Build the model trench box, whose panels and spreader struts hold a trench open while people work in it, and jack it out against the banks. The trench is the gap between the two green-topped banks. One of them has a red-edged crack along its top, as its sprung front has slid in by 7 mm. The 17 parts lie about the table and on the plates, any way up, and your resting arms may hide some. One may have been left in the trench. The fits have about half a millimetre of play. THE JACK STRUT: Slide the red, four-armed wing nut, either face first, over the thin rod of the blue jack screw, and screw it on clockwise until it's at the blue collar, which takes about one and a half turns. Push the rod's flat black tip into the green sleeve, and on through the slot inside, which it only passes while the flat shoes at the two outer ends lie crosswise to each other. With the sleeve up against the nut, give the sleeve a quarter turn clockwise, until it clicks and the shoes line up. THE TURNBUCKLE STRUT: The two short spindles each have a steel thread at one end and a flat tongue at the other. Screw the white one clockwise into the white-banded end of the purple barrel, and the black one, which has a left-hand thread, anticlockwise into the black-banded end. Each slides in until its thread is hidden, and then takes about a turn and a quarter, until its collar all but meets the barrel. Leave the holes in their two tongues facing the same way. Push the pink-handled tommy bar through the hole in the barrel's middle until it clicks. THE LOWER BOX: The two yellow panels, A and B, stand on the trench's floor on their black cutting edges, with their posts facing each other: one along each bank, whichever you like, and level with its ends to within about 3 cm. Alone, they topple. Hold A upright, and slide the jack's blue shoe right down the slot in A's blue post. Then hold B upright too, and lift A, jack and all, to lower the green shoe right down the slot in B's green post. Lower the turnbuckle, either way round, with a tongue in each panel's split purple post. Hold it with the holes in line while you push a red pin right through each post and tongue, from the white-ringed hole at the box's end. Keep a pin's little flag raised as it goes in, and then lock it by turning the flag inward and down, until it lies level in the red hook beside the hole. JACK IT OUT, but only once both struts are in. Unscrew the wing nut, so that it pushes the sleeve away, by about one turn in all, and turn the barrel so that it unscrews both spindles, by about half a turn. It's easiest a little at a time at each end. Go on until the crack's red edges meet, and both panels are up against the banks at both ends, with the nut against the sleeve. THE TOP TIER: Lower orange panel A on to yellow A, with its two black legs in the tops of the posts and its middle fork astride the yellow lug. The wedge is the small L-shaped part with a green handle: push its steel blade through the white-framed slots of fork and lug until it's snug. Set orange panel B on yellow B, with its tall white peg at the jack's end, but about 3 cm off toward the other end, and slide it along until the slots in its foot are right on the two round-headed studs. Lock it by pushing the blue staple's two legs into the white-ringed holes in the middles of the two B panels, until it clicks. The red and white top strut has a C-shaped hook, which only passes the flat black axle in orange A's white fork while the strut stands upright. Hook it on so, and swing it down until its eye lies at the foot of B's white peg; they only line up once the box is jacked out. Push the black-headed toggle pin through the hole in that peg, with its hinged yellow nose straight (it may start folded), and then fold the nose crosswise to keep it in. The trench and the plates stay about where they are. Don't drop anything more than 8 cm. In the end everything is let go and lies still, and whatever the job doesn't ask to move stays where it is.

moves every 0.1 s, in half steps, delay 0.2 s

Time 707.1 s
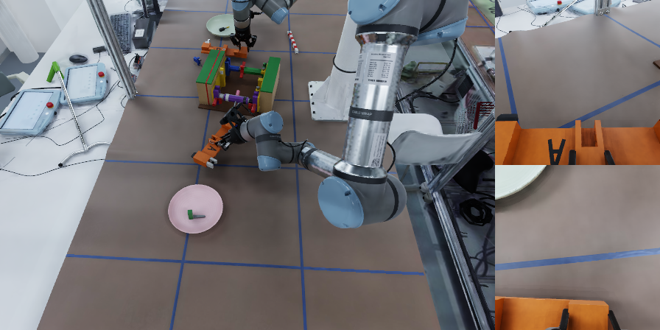C555 R496746614505596526598500481041 L471743454436570532548504588031

R498494498 L499466520478520511490
R498496498 L497466522476522511490
L497464526476524511490
L497468524478520511490
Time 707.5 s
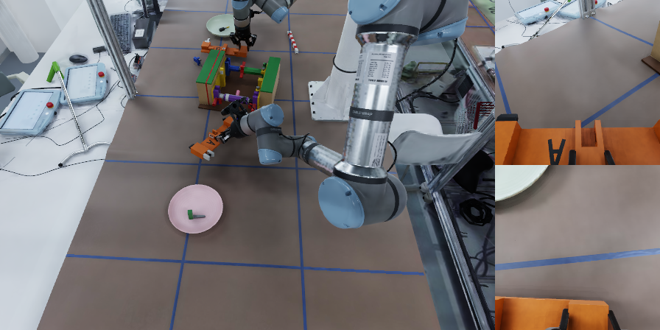C555 R496745614505597526598500481041 L471738457436570531557516581031

L497468526478520511490
L497468528478522511490
L499468532476522511490
L499472530478520509490
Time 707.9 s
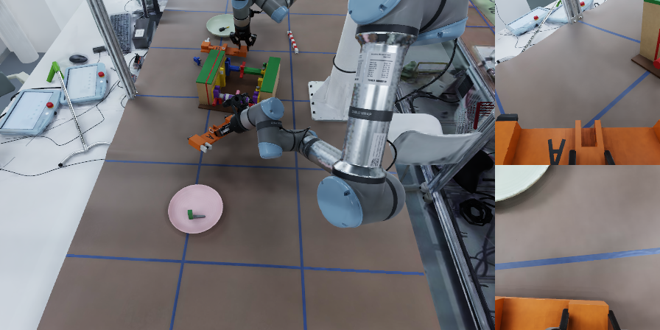C555 R496744614505597525598500481041 L471734460436570530563526573031

L499472532478520509490
L502474534476522509490
L502472536476524511490
L502474534478522509490
